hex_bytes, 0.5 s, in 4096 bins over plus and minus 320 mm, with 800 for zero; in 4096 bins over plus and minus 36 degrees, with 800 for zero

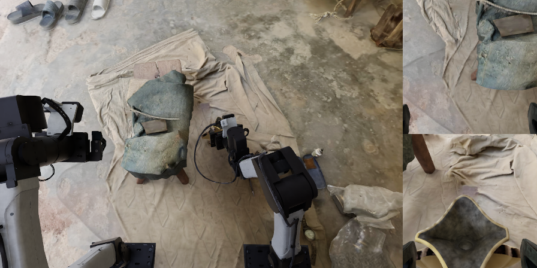R 78 841 408, -26 49 83, 96 2 29, 86. L -302 540 220, 0 88 47, 100 0 -1, 98. Camera 1031, 0 91 41, 100 0 0

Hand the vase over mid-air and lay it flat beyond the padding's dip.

7F77F385A7DA7FE7F8200800800800800800800000
